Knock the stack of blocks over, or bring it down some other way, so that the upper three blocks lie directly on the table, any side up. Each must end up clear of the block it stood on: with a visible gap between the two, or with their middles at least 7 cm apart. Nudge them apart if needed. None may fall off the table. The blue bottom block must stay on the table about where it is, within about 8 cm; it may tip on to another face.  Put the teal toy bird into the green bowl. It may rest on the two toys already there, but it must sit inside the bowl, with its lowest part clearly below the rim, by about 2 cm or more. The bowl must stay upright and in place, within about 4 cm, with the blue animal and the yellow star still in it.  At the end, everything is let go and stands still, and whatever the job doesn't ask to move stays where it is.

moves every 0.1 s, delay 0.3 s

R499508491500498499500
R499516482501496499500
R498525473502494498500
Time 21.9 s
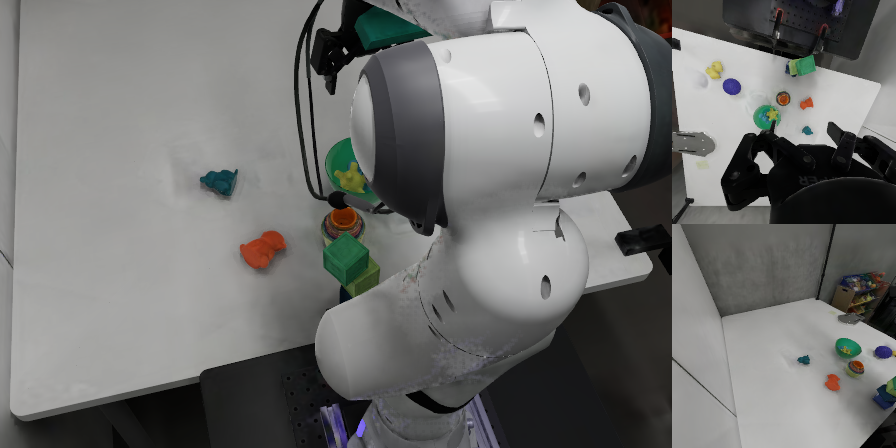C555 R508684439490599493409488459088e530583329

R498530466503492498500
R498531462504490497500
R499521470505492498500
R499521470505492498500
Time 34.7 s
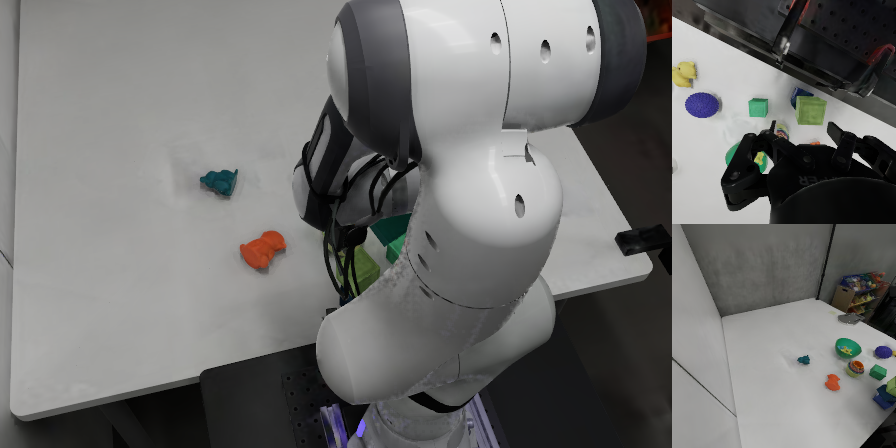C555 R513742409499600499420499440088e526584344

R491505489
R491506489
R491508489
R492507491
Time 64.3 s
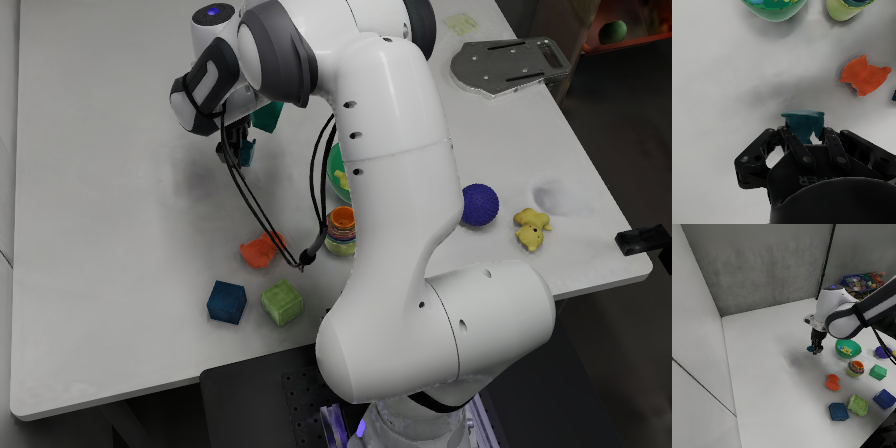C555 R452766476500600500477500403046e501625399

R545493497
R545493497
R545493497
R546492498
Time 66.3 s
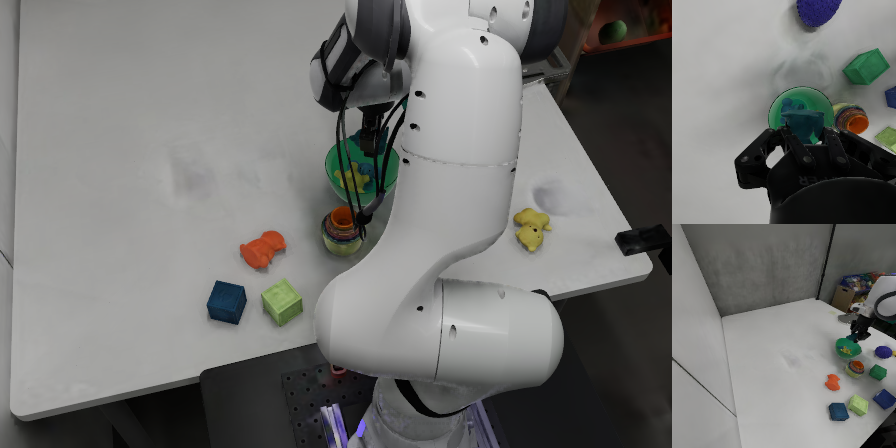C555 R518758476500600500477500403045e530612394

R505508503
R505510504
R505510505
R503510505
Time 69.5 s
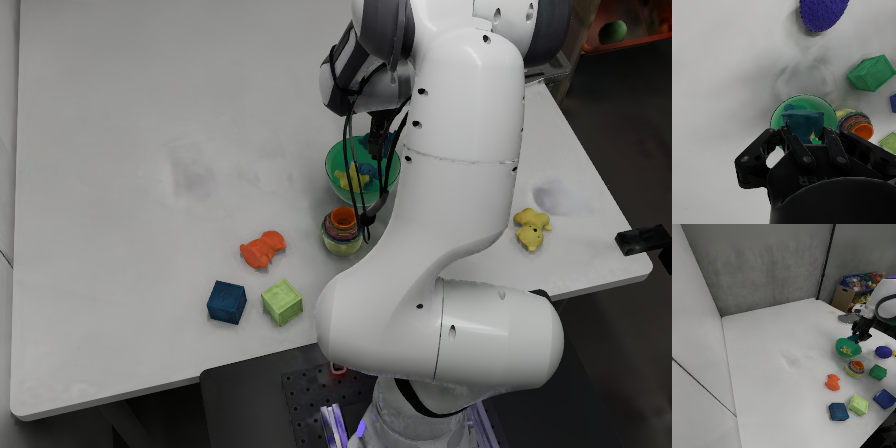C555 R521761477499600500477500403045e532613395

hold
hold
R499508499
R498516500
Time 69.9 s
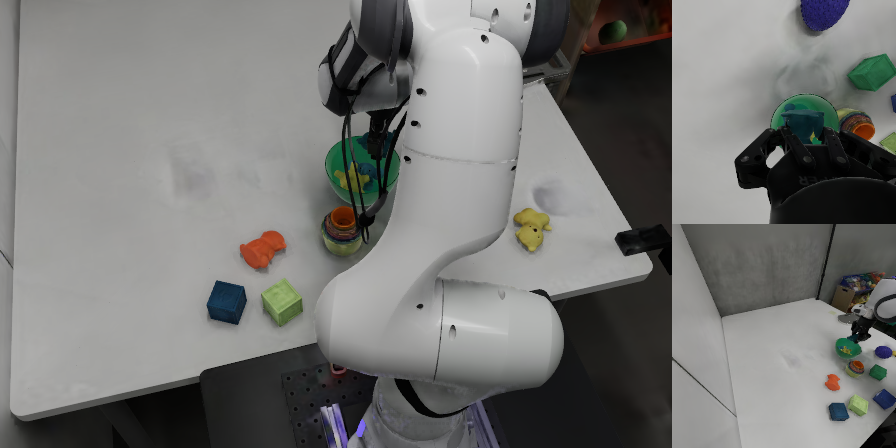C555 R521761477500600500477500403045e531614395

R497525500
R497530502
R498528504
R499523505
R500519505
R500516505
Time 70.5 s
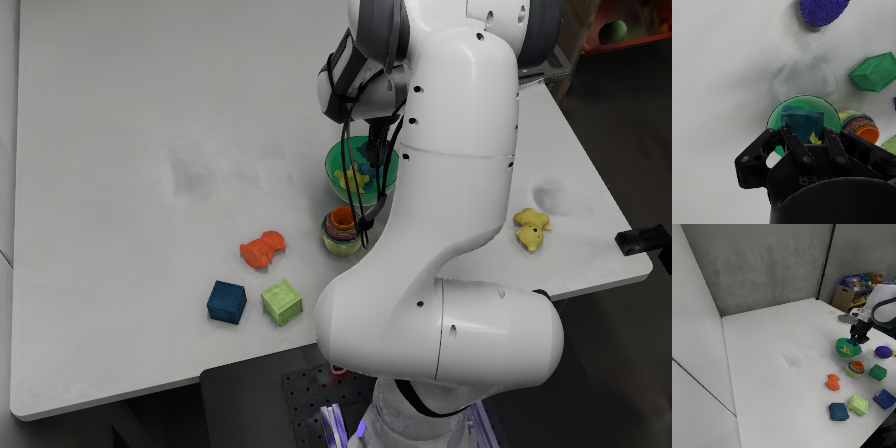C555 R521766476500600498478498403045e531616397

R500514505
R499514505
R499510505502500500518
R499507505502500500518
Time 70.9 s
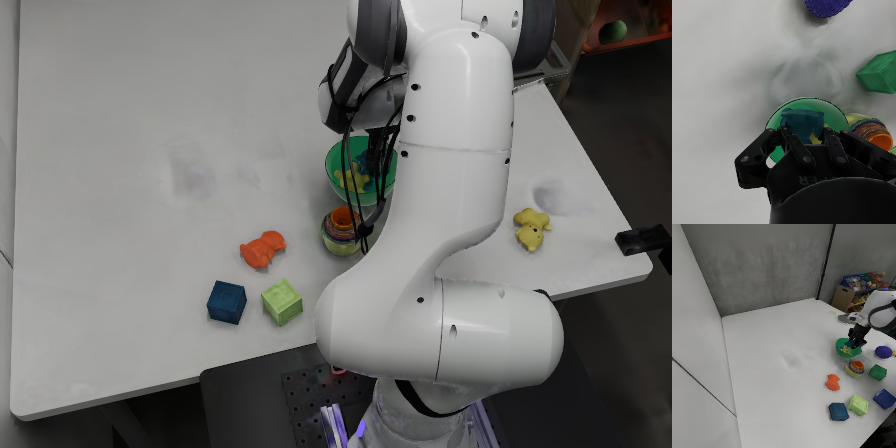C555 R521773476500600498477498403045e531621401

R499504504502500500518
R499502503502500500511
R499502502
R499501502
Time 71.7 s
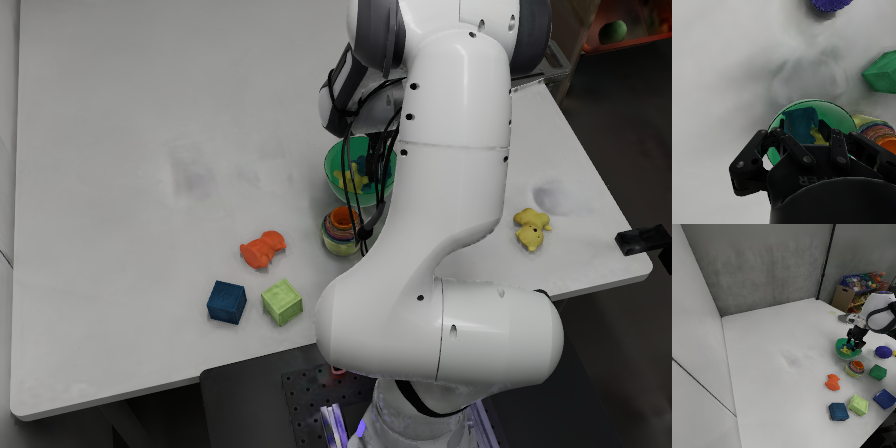C555 R521776477499600498477498403063e531623402

R499501502
R499501502
R499493502
R499485502
R499470501
R499456500
R499440497501500500526
R499429492500500500526
R500429487499500500523
R501434484499500501513
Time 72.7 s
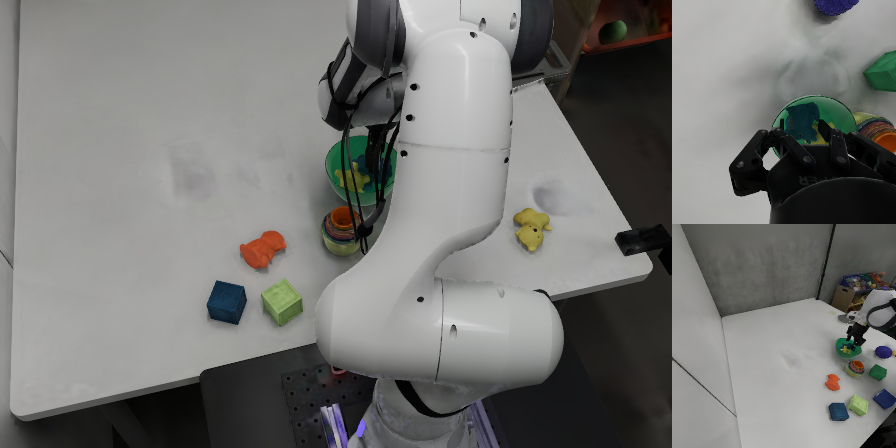C555 R521770480500600500478500403064e530620400

R501447483
R502459482
R502475483
R501486484
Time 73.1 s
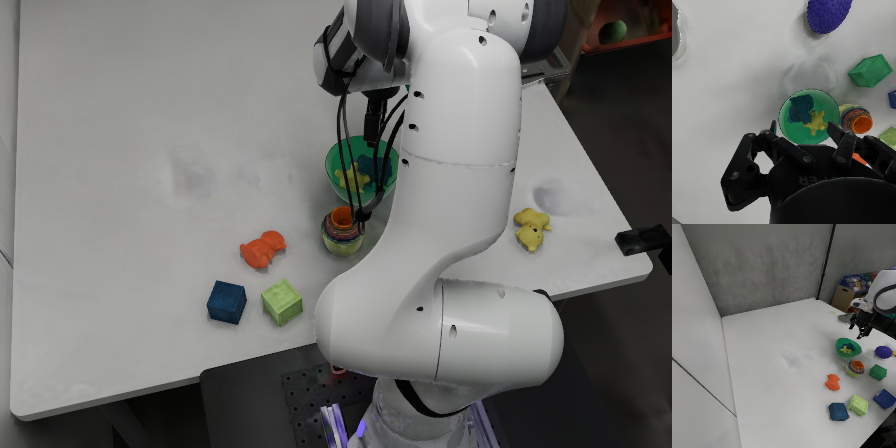C555 R520754482501600501478501403088e530611393

R501493485
R501496487
R501496488
R501495489
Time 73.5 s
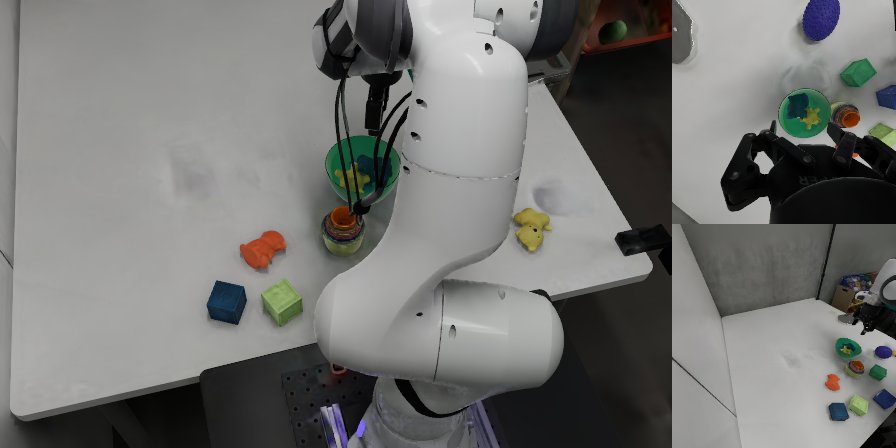C555 R520745481501600501478501403088e530606388

R501495489
R501495489
R501495491
R501495492
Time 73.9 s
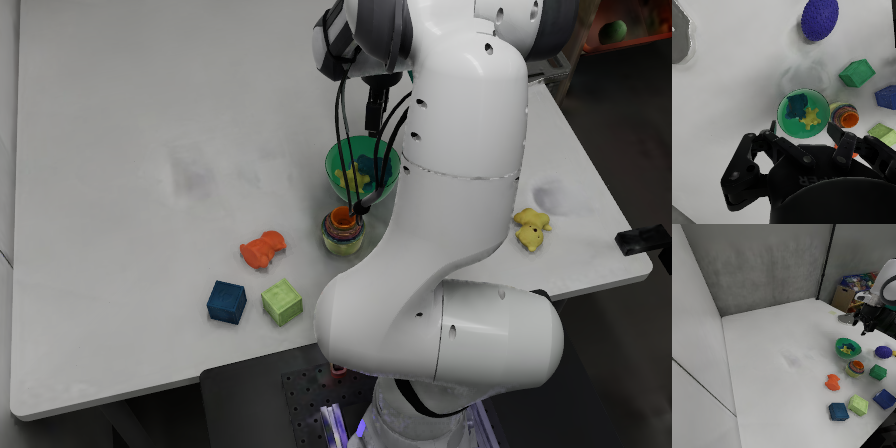C555 R520745480500600501478501403088e530606388

R500495493
R500495493
R500495493
R500495493
R501495494
R501496495
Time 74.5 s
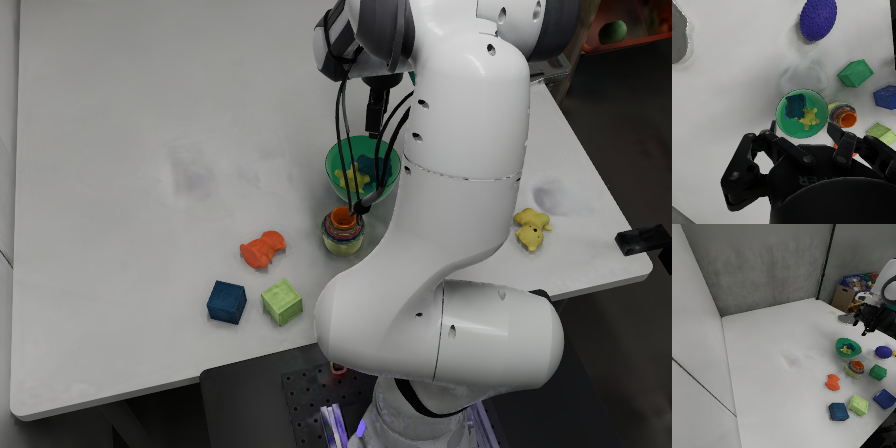C555 R520745479500600500478500402088e531605388

R501498497
hold
hold
hold
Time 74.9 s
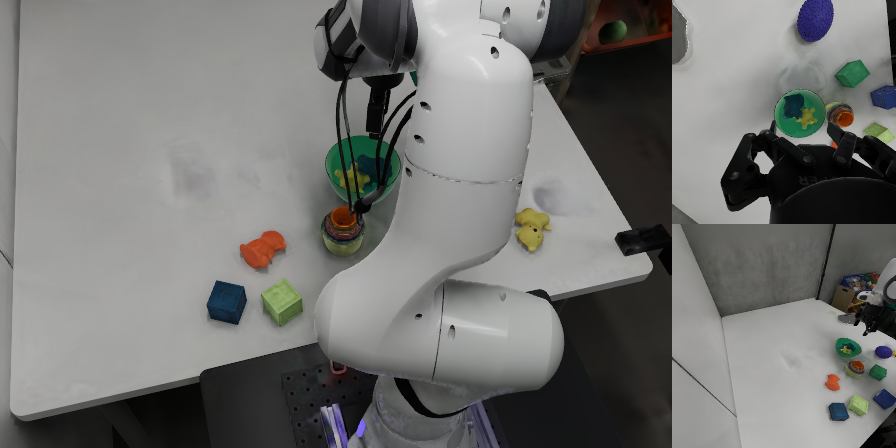C555 R520744478499600500478500402088e531604386

hold
hold
hold
hold
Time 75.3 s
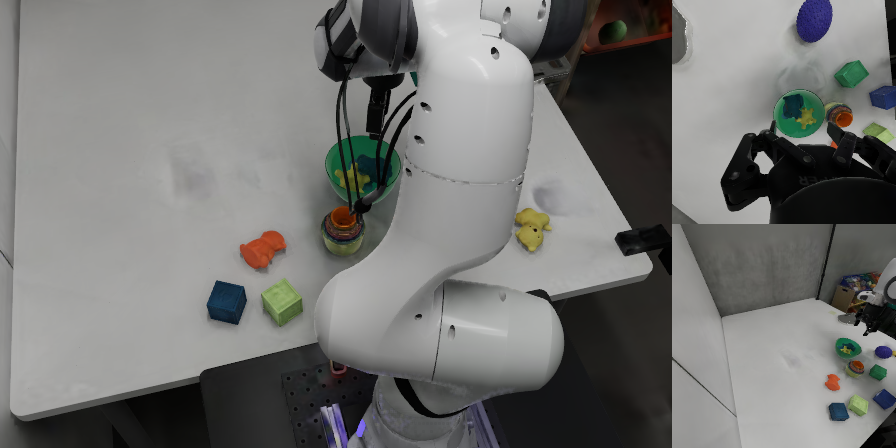C555 R521743477500600500478500402088e531604386

hold
hold
hold
hold
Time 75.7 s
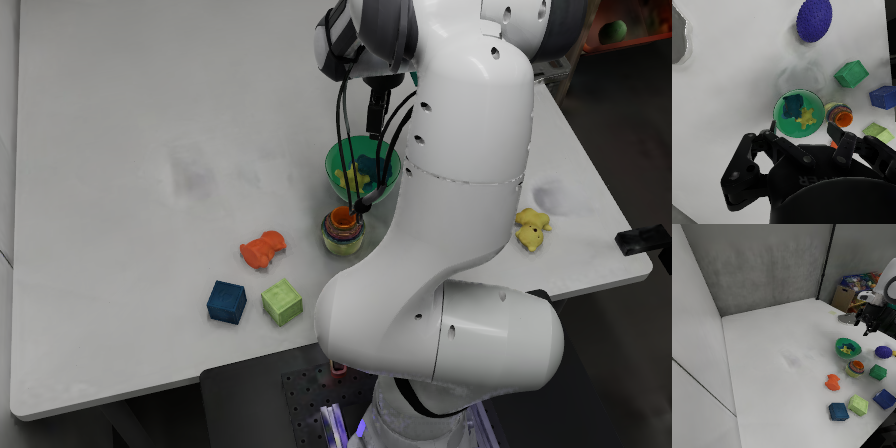C555 R521743477499600500478500402088e531604386

hold
hold
hold
hold
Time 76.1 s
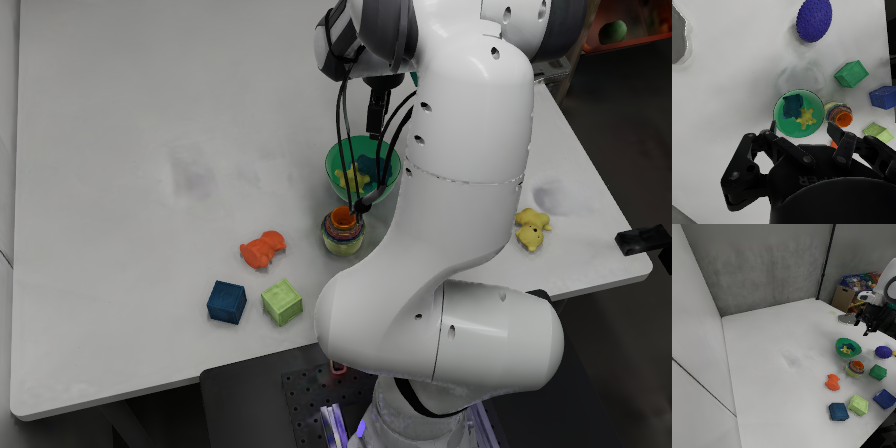C555 R521744477499600500478500402088e531604386

done
